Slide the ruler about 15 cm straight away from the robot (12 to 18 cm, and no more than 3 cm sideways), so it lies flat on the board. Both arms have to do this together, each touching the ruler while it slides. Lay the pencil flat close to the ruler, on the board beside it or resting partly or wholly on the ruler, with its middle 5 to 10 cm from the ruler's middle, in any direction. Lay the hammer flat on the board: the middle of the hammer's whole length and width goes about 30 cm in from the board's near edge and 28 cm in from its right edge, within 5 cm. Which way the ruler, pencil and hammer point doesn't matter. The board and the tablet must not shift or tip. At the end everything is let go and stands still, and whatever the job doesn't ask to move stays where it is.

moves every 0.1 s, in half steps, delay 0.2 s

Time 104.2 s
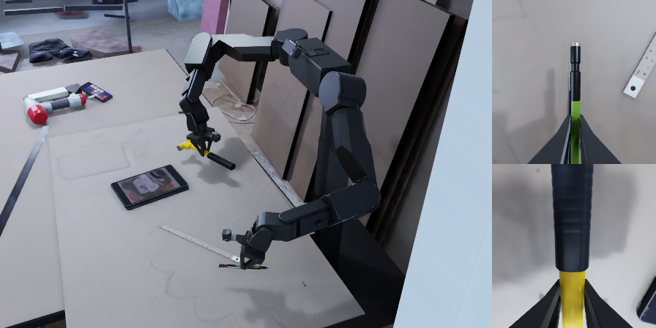C534 R458788695514599491432503426023e460693756 L499787538462593501508503600009e591737560

R424490549500512506490 L466518581503510499492
R424492549500514506490 L467518579502510501492
R424492551500514506490 L467516579504510501492
R424490551502514507490 L466514581504510500492
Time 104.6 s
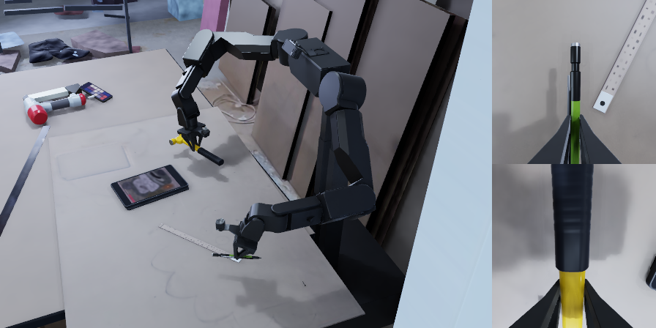C534 R448788704513599489427502431023e461692761 L494788550463593502512502599009e589742562

R424490551502514507490 L467512579503508499492e472518511
R424490551499514508490 L462510580502508501492e471514509
R425490553500516506490 L463504578501512503492
R425488558502514505490 L461502577503510503492
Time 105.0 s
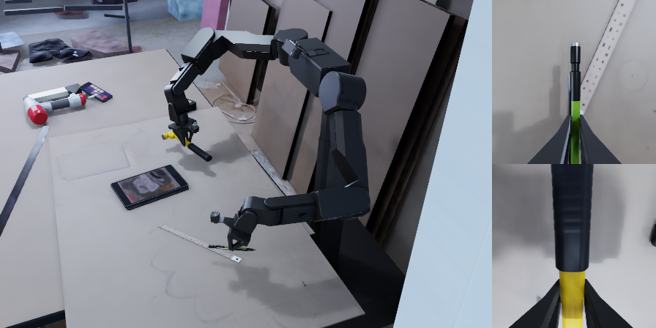C534 R438788713512599488423502436023e462692764 L490790561465593504516501599009e585745565

R424488555504514508490 L462506580504508501492
R424488555504514508490 L460504579502510501492
R427494559502514505490 L460504579501510503492e460512511
R430498557504514506490 L462506575501508503492e461508509
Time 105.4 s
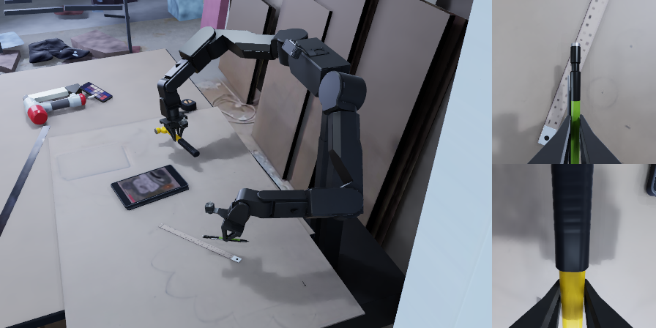C534 R428787722511598486419501442023e462691765 L484790572465593506520501598009e580748566

R449496541504508506490 L476506553502508501492
R463510520505504504490 L479516539502506501492
R469520510 L483524534
R470528512505502504490 L482530536
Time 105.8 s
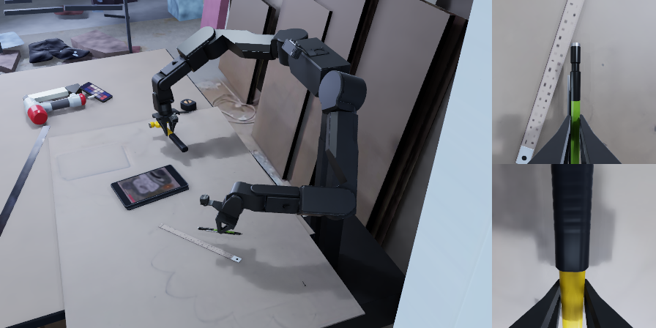C534 R420788731510599486415501448023e462692764 L480791580464593507523502597009e576749568

R484520515 L487524529e484502503
R488520515506502502490 L492526516e488496498
R489518507 L498524506
R490520503 L500522494
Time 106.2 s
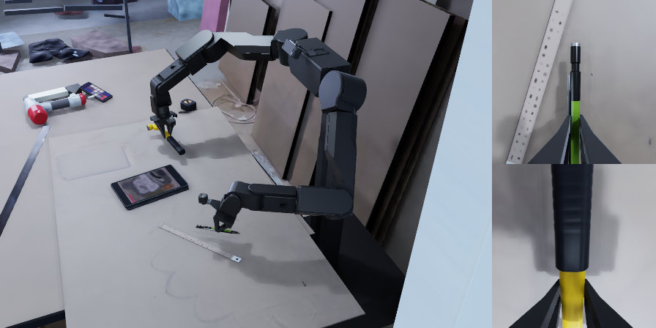C534 R417792732509599486414501449023e461694760 L478794586463592508525501597009e574750569

R493520502 L500522494
R490512503 L501520496
R490512503 L503522499
R490514505 L502524501
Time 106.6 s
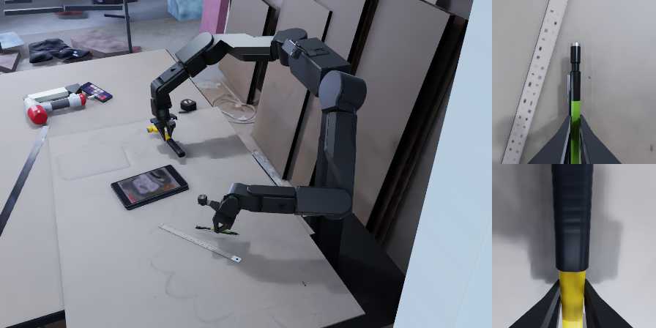C534 R417795732509599486414501449023e461696760 L478795585463592508524501597009e574750569

R492518504 L502528501
R494512504 L502524501
R492506504 L501520503e494496498
R490502503 L500516504e494496498
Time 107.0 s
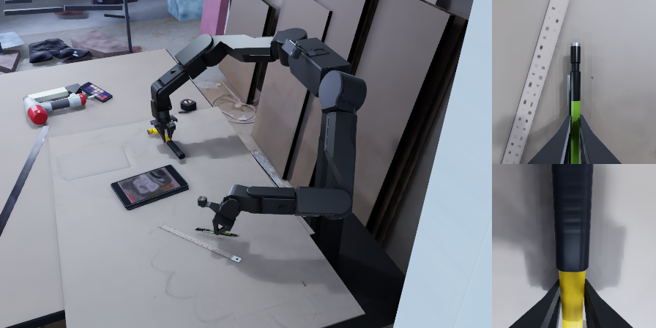C534 R417798732509599486414501449023e461697759 L478797584462592508524501597009e574750569

R490502503 L504514500
R490502503 L501506492
R490502503 L499506491
R493500502 L500506494
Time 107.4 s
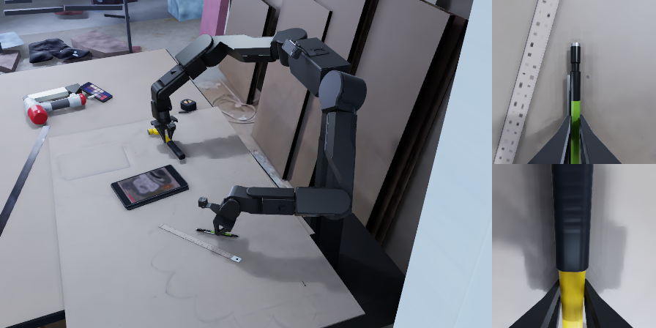C534 R417798733509599487414501449023e460698758 L478799586463593508525501597009e573750568

R496500500
hold
hold
hold
